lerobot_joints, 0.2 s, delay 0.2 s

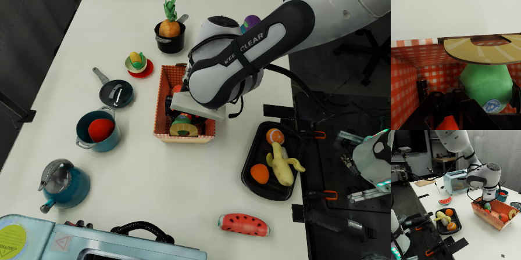R joints -11 25 4 -123 41 157 46, 613 -55 63, 27 26 -93, 96 -5 27, 52. Camera 551 312 748, 2 -46 -89, -100 -8 2
{"j1.pos": -11.5, "j2.pos": 24.9, "j3.pos": 4.3, "j4.pos": -123.0, "j5.pos": 41.5, "j6.pos": 156.6, "j7.pos": 46.5, "grip.pos": 58}

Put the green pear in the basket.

{"j1.pos": -11.7, "j2.pos": 27.8, "j3.pos": 4.4, "j4.pos": -120.6, "j5.pos": 41.8, "j6.pos": 157.8, "j7.pos": 46.2, "grip.pos": 14}
